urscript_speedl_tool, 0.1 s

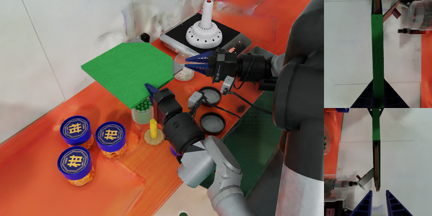R 83 558 649, -100 0 2, 0 -100 0, 21. L -42 560 545, -46 1 89, 1 100 -1, 12. Camera 772, 0 77 64, 100 0 0

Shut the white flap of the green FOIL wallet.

speedl(in_tool([-0.107, -0.171, 0.121, -0.02, -0.01, -0.02]), a=5) # right
rq_move(255) # right
speedl(in_tool([-0.004, -0.001, 0.001, 0.00, 0.00, 0.00]), a=5) # left
rq_move(255) # left
